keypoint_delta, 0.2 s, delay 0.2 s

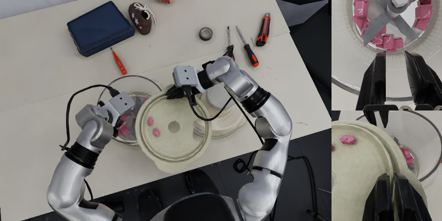R 11 626 204, -81 54 -21, -24 2 97, 7. L -144 691 147, 15 97 18, 68 3 -73, 21. Camera 831, 0 97 25, 100 0 0

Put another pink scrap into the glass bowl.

R521500509492501532501502520 L511468512503498517495493521
